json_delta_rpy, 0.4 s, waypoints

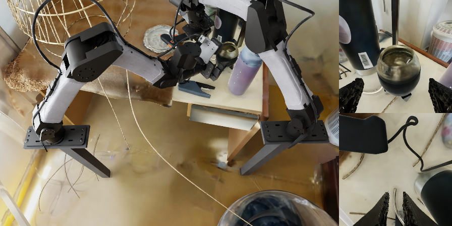R 377 -111 52, 12 -21 -97, 49 -84 24, 21. L 267 -160 88, 58 -77 -28, -80 -60 -1, 90. Camera -280 5 748, 44 1 -90, -1 -100 -2

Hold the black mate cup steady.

{"right": {"grip": 0.24}, "left": {"position": {"x": 15.7, "y": -32.9, "z": -16.7}, "rotation": {"roll": 0.1, "pitch": -0.3, "yaw": 0.1}, "grip": 0.96}}
